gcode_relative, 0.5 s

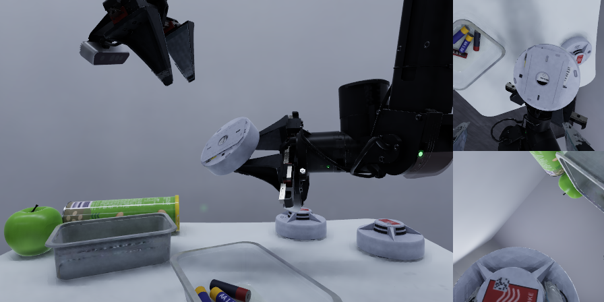R 394 -38 160, 31 95 -4, -72 21 -66, 44. L 340 45 274, 13 -41 -90, 94 -23 24, 68. Camera -46 -30 183, 100 3 -4, 3 -100 -2

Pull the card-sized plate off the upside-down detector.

T1 G91 G1 X-41.6 Y-18.1 Z6.5 A9.3 B22.8 C12.4 S0.0
T2 G91 G1 X-10.4 Y-64.5 Z-18.7 A0.2 B2.2 C6.0 S68.9
